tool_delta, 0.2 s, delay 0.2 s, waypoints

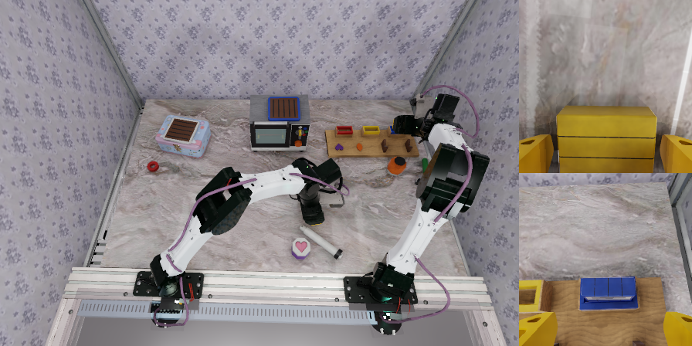R 503 794 688, 1 68 73, 100 3 -4, 65. L 158 891 408, 25 97 3, 8 1 -100, 64. Camera 906, -2 85 53, 100 2 0

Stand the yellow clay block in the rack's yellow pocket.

R501501500500500500501 L499500500501501500474
